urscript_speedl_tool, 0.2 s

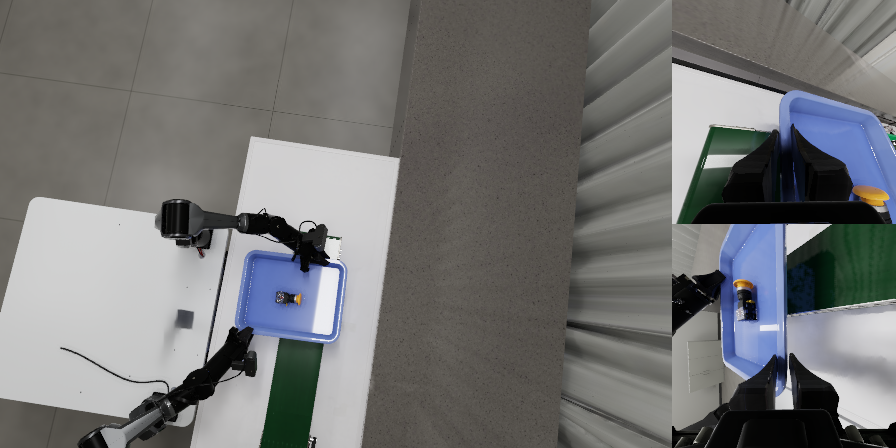R -263 1321 -119, 43 70 57, -8 66 -75, 12. L -37 1322 94, 67 61 -42, -14 -45 -88, 13. Camera 1487, 0 99 16, 100 0 0

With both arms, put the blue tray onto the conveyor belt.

speedl(in_tool([0.027, 0.085, -0.060, -0.03, 0.06, 0.11]), a=5) # right
rq_move(255) # right
speedl(in_tool([0.005, 0.128, 0.073, -0.08, -0.02, 0.12]), a=5) # left
rq_move(255) # left
